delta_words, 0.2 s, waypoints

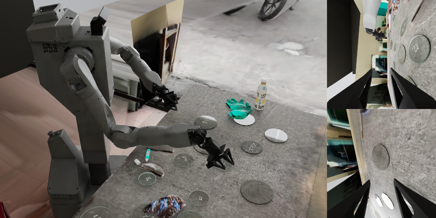R 314 1177 1237, 69 67 -28, -62 74 24, 54. L 74 1154 1717, 46 -1 -89, 0 100 -1, 44. Base. Camera 1304, 0 56 83, 100 0 0

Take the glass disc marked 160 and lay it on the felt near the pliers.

done
